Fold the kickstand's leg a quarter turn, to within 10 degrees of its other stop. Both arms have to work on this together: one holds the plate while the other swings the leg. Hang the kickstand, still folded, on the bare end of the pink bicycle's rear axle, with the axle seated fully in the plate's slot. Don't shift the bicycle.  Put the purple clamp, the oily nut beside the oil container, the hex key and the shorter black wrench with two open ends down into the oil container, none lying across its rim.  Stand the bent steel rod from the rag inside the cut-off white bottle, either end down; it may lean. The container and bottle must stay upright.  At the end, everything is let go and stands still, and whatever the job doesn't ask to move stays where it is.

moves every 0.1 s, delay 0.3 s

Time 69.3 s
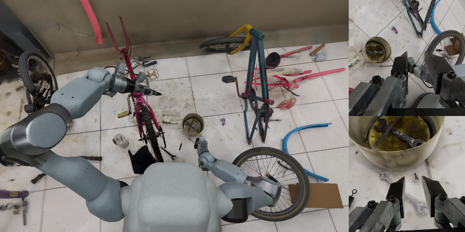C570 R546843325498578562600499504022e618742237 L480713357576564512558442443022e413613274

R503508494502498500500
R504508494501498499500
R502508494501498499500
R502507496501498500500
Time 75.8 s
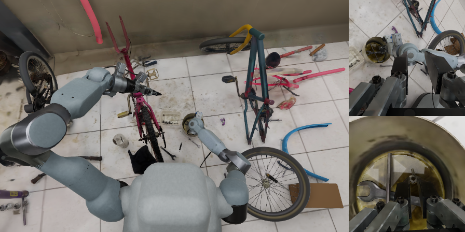C570 R545853363516593533593497463010e588754268 L480713357576564512558442443022e413613274

R502507501
R501504501500500500514
R501502500500500499514
R501501500500500499512
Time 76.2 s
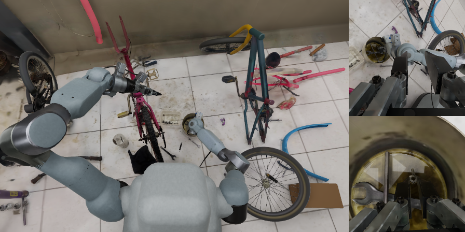C570 R545856363516593532592497462010e586754269 L480713357576564512558442443022e413613274

hold
hold
hold
hold
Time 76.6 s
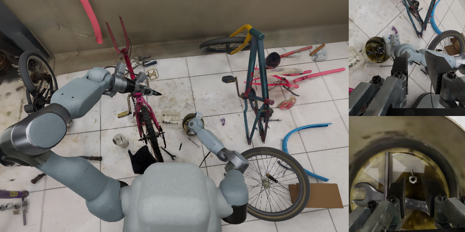C570 R545856363516593532592497462022e586754269 L480713357576564512558442443022e413613274

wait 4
R500477500502496500513
R500454500505493500513
R507445502508490500522
R513447502508488501515
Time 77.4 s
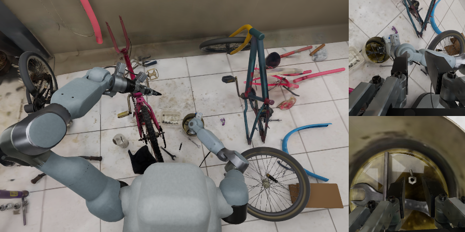C570 R545854363517593532593496464026e590753268 L480713357576564512558442443022e413613274

R526467501507490500510
R532485502506493500500
R535496498504493500500
R523498498502496500500
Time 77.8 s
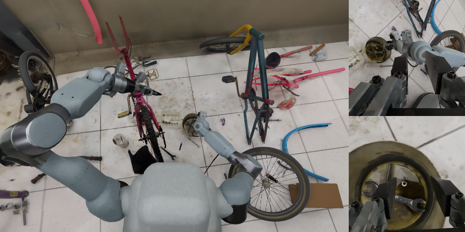C570 R552835364512589544597498477047e603748263 L480713357576564512558442443022e413613274

R523499498502497499500
R525500500504495500500e523481493
R540501499504494499500e528476491
R527501499502496499500
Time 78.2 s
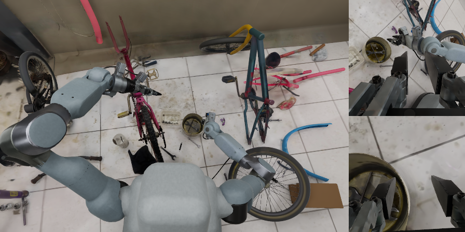C570 R562833363508586549599500484047e614741258 L480713357576564512558442443022e413613274

R524503500502497499500
R527506499504495500500
R542508498504494499500
R528507497501497499500
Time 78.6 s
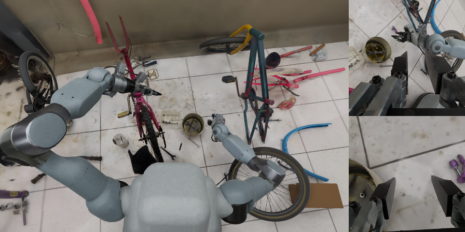C570 R573833363505584554600500491047e622734255 L480713357576564512558442443022e413613274

R523511498502497499500
R523516500504495500500
R534522496503495499500
R526516496501497499500
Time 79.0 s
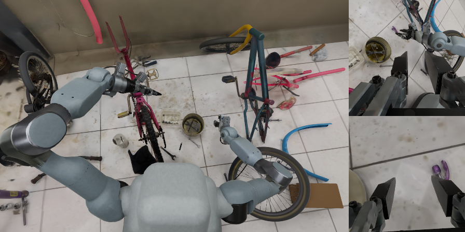C570 R584836363502580559600500498047e626730252 L480713357576564512558442443022e413613274

R519514497501498499500
R514513499502497499500
R515514498
R511512498500498500500
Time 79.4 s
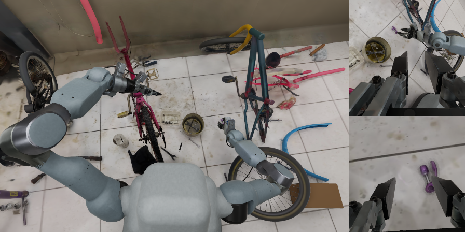C570 R594842363499578563600498503047e626730251 L480713357576564512558442443022e413613274

R508509499
R508507499501499500500
R506506500
R505507499501498500500
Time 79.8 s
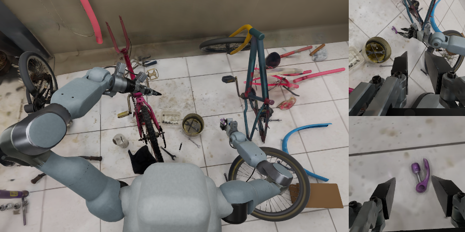C570 R599846362498577563600498506047e626731251 L480713357576564512558442443022e413613274

R505507498
R506507498
R503504499
R500502499
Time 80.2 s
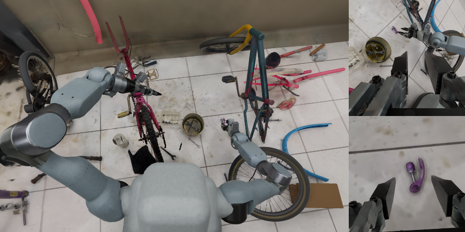C570 R601848362497576565600497508047e625731251 L480713357576564512558442443022e413613274

hold
hold
hold
hold
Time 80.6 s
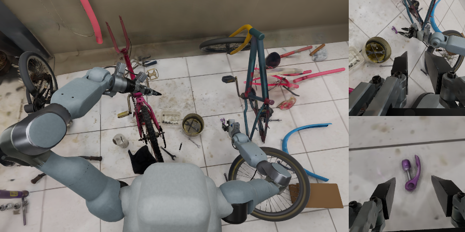C570 R602849362497576565600497508047e623733253 L480713357576564512558442443022e413613274

hold
R498511510
R497522521
R497521523
R503517519
R505517516
R503512511
R503506506
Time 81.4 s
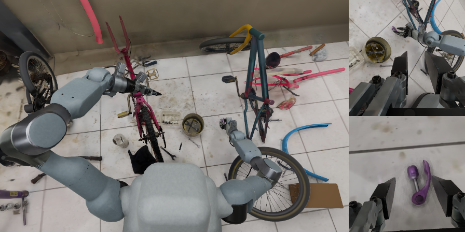C570 R600857369496576565600498509047e617738258 L480713357576564512558442443022e413613274

R505502503501500499460
R502501502501500500460
R500500500500500500462
R500500500499500500467
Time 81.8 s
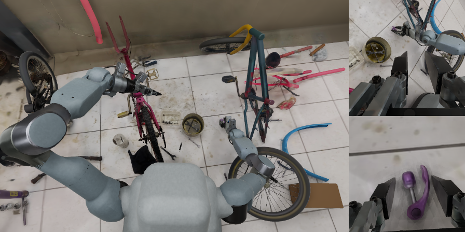C570 R601861372497576565600497508038e613741262 L480713357576564512558442443022e413613274

R500500500499500500467
R500500500500500500467
R500494500
R500487500
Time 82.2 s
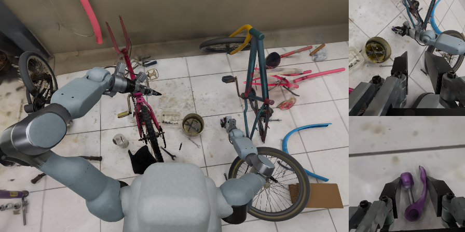C570 R601861372497576565600497509033e613741262 L480713357576564512558442443022e413613274

R501465500
R501447501
R498459504
R493483504e505498493
